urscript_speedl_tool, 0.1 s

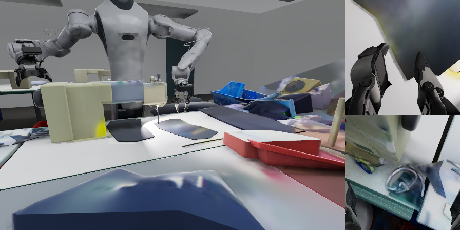R -615 78 819, 57 59 -57, -71 2 -70, 121. L 50 250 970, 2 83 -56, -100 -1 -4, 29. Camera 308, 0 27 96, 100 0 0

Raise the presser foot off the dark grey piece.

speedl(in_tool([0.000, 0.000, 0.000, 0.00, 0.00, 0.00]), a=5) # right
rq_move(0) # right
speedl(in_tool([0.005, 0.005, -0.001, -0.31, 0.41, 0.47]), a=5) # left
rq_move(191) # left
